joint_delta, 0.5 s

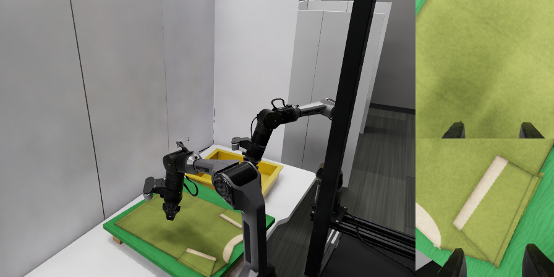R joints 51 89 -77 4 63 24, 220 -20 242, 18 34 -92, 44 -87 -24, 29. L joints -17 98 -77 1 60 -50, 366 210 170, 21 -5 -98, 54 -83 16, 29. Camera -238 874 866, 51 -74 -43, -82 -57 0

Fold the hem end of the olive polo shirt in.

R394345612666448179501 L527647296442534311501
